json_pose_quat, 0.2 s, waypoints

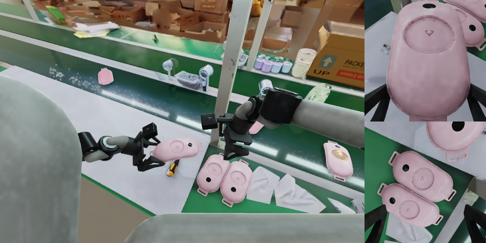R 410 -69 169, 0 27 -96, 100 1 1, 89. L 434 145 90, 16 -78 -60, -98 -21 1, 86. Base. Camera 65 61 630, 70 1 -71, 0 -100 0
{"right": {"position": [0.410, -0.069, 0.169], "rotation": [0.093, -0.698, -0.703, -0.097], "gripper": 0.089}, "left": {"position": [0.434, 0.145, 0.090], "rotation": [0.283, 0.696, -0.561, 0.347], "gripper": 0.086}, "base": [0.000, 0.000, 0.000]}

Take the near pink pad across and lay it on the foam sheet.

{"right": {"position": [0.412, -0.070, 0.168], "rotation": [0.091, -0.696, -0.706, -0.100], "gripper": 0.090}, "left": {"position": [0.443, 0.185, 0.090], "rotation": [0.264, 0.726, -0.522, 0.362], "gripper": 0.065}, "base": [0.000, 0.000, 0.001]}
